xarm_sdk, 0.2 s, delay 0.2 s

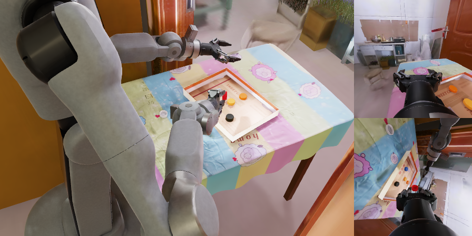R 458 -25 139, 72 55 -42, 19 43 88, 28. L 662 215 102, 95 -16 -27, -17 -99 0, 102. Camera -13 -680 896, 28 61 -74, 91 -41 0
right.set_servo_cartesian([457.7, -24.7, 138.6, 115.7, 11.5, 133.0])
right.set_gripper_position(237)
left.set_servo_cartesian([661.7, 215.2, 101.9, 179.9, -74.3, -9.6])
left.set_gripper_position(850)

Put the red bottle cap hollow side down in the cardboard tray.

right.set_servo_cartesian([520.5, -18.2, 136.8, 126.0, 40.8, 145.1])
right.set_gripper_position(144)
